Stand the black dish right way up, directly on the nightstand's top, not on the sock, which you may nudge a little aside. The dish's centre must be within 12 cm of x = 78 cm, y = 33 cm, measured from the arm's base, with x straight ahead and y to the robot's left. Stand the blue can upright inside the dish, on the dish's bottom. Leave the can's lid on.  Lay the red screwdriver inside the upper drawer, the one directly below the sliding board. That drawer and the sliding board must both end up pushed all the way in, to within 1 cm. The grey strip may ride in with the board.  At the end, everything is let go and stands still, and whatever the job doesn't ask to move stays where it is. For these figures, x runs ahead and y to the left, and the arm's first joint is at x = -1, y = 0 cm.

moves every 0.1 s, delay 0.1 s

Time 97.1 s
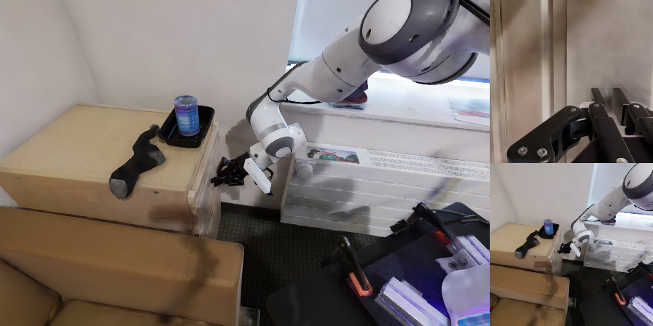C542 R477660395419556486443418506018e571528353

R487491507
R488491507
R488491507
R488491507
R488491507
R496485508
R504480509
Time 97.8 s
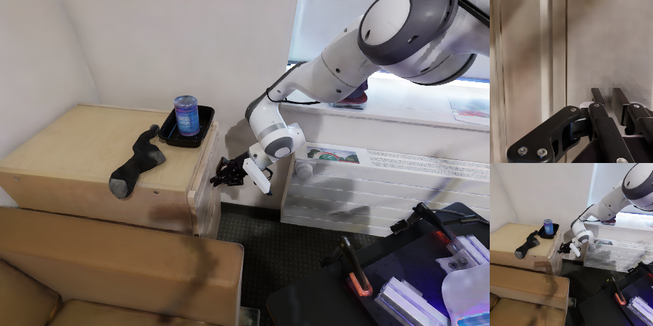C542 R476661395419557486442419506018e571528353

R518470510
R533462511
R548455508500499502540
R561453502499498501540
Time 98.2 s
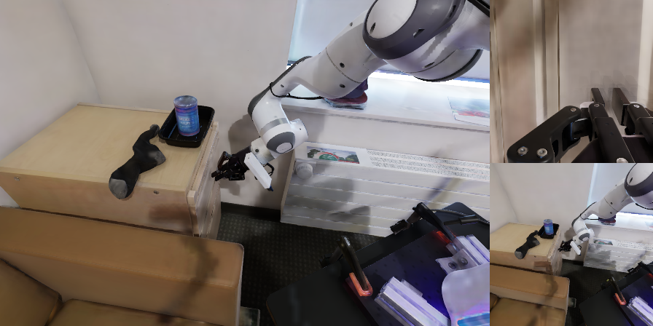C542 R478656400418556489443418507020e574525354

R565454495499496501540
R566457490500495500540
R558465485500494500540
R549471482500494499540
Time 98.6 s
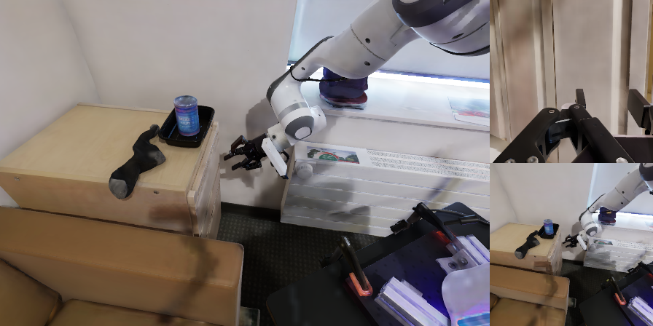C542 R491645406416554491445417509053e582514356

R536480480500494499532
R526487479500494499523
R520491480500494499514
R518494481500494499505
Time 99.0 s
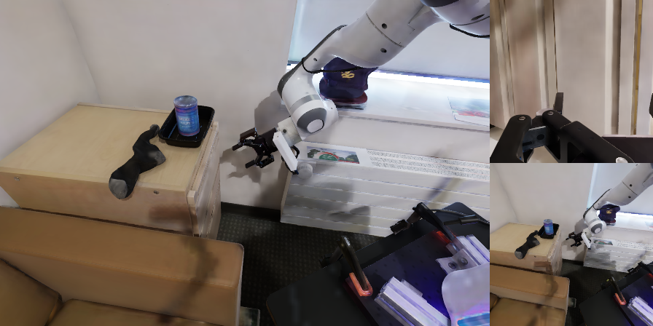C542 R497641406417554491445417509087e586508356

R518494483500494499500
R518494484501494500500
R518494485501494500500
R518494485501495500500
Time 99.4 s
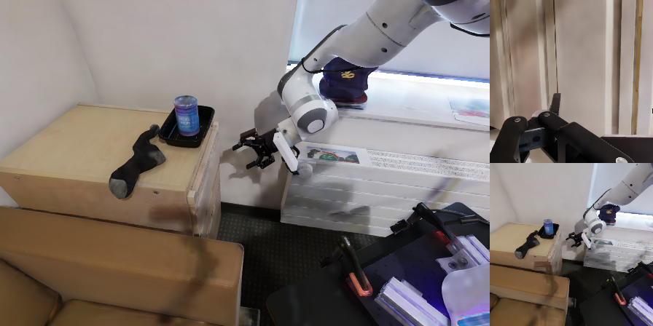C542 R498641405417554490445417509090e586508356

R518494486501495499500
R518494486501495499500
R518493486501495499500
R518493486501495499500
R518494486501495499500
R518494486501495499500
R518494486501495499500
R518494486501495499500
R518494487501495499500
R516494487500495500500
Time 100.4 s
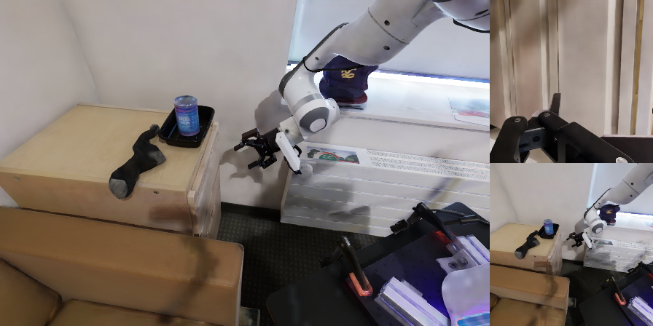C542 R499640404417555489444417507090e586506356

done
